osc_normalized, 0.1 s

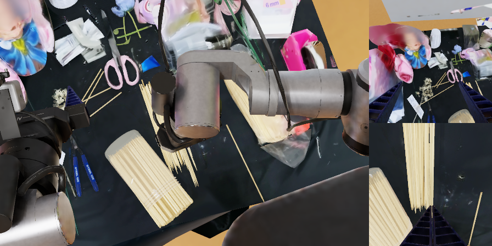R 308 -4 46, -1 10 -100, 5 -99 -10, 3. L 437 216 244, 80 -13 -58, -15 -99 3, 103. Camera 155 60 1009, 20 -7 -98, -35 -94 0

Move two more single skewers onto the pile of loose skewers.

[0.022, 0.041, -0.007, 0.027, -0.005, -0.013, 1.00, 0.000, 0.000, 0.000, 0.000, 0.000, 0.000, -1.00]
